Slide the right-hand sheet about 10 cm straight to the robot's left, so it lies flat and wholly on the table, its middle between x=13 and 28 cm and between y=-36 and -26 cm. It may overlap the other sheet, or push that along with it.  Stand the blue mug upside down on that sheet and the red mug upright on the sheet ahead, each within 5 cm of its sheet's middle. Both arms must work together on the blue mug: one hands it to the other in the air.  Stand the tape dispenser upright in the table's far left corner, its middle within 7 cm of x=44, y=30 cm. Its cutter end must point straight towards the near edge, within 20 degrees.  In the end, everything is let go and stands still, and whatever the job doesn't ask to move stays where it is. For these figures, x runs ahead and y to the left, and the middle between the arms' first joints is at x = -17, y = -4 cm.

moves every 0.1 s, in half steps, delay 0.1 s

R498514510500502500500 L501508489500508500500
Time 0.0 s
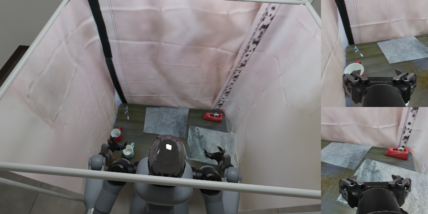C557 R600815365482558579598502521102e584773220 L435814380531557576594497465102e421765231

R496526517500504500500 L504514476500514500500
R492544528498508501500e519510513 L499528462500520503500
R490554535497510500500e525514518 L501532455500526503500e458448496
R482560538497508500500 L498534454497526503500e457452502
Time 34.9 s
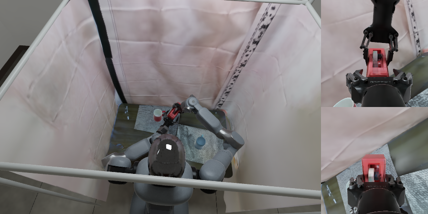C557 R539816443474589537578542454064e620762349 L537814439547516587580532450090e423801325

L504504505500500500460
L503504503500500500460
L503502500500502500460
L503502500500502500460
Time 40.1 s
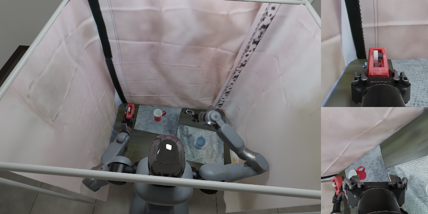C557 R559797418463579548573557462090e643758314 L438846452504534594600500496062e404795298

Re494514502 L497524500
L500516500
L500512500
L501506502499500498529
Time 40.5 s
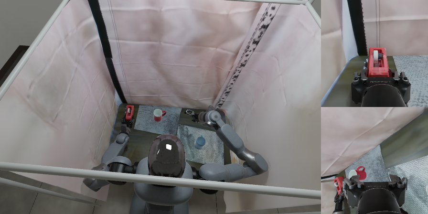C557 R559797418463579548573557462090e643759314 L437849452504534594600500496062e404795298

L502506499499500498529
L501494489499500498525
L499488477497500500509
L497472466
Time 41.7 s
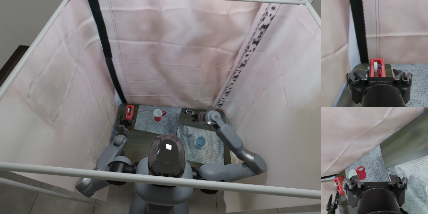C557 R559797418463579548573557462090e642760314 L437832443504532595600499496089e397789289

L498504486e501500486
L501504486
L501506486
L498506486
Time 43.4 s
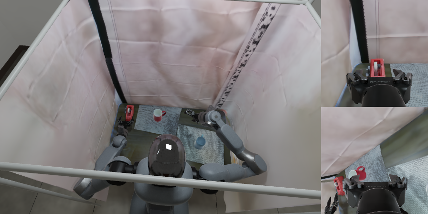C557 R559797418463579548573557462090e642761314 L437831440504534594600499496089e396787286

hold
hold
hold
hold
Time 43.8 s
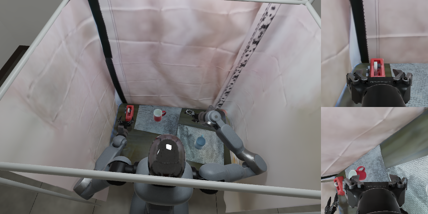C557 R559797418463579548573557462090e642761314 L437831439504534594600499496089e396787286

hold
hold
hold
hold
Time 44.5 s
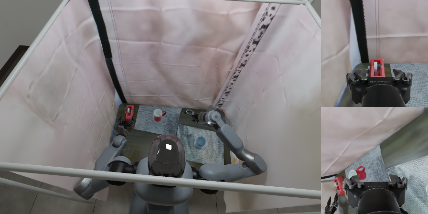C557 R559797418463579548573557462090e642761314 L437831440504534594600499496089e396787286

done
